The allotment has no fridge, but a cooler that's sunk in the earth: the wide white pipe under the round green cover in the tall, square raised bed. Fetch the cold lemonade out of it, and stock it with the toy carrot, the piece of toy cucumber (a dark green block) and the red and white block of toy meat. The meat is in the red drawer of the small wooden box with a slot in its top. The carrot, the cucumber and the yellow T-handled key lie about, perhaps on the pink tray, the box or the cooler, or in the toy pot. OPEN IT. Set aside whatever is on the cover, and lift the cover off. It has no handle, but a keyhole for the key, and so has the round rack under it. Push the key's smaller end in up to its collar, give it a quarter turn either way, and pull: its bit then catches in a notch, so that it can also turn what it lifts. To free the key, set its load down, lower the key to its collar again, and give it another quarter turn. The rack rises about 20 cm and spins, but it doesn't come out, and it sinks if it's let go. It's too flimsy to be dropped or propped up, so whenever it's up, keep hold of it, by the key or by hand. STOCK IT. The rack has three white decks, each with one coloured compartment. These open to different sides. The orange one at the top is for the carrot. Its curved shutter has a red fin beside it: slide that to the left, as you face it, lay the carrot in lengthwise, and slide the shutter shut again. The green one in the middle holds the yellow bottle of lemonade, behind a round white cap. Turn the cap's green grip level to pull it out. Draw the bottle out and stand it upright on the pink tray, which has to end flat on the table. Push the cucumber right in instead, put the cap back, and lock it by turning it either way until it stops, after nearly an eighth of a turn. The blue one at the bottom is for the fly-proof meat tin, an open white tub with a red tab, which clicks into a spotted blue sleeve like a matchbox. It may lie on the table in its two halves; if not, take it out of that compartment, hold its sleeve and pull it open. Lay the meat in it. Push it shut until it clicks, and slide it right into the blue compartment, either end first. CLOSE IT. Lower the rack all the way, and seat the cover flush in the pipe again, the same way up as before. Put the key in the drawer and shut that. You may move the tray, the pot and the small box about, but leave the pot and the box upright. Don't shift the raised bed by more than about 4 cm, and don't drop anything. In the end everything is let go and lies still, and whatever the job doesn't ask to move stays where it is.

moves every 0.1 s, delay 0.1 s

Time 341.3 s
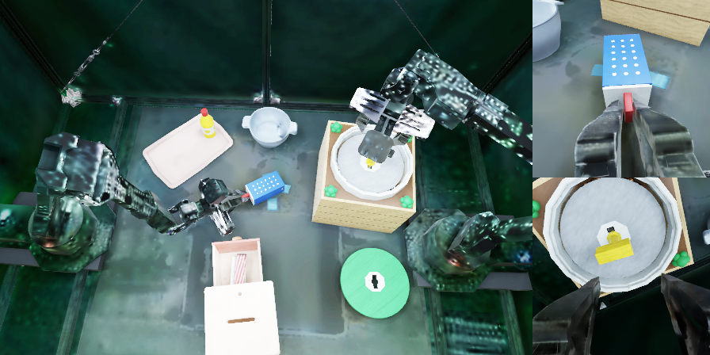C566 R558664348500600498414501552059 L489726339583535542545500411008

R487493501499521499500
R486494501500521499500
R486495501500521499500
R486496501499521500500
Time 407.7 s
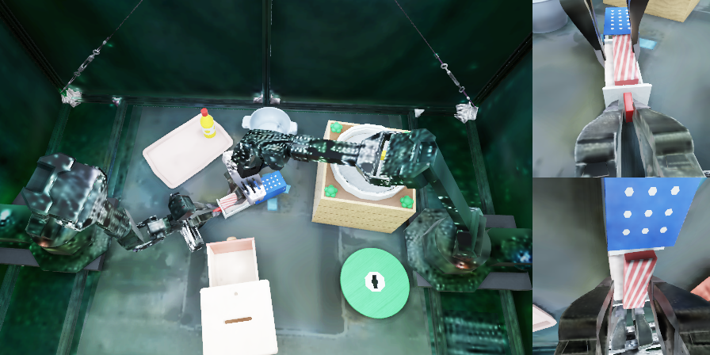C566 R482723337481596480550492414033 L470726330583535543546500411008

R502508497
R502506498
R502506498
R502503497
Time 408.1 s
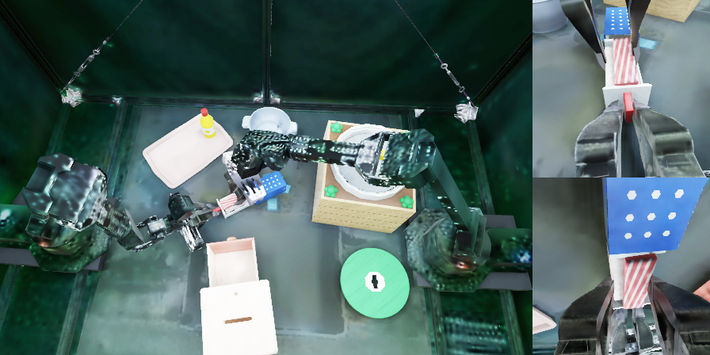C566 R482724337481596480550492414033 L470726330583535543546500411008

R502504497
R503504497
R502504498
R502502497
R502502499
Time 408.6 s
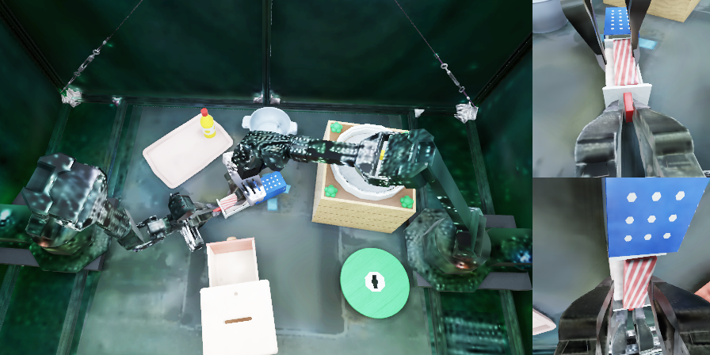C566 R482725337481596480550492414033 L470726330583535543546500411008

R501502498
R501501499
R501501499
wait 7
R500501500500500499516
R500500500500500499516
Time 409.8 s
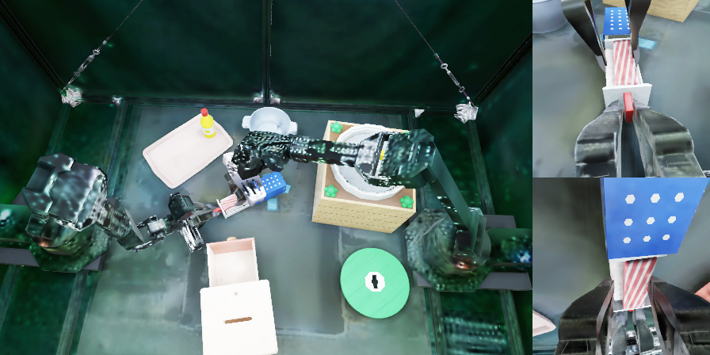C566 R482725337481596480550492414033 L470726330584535542545500411008

R501500500500500499514
R497498499
R497497498
R496496497
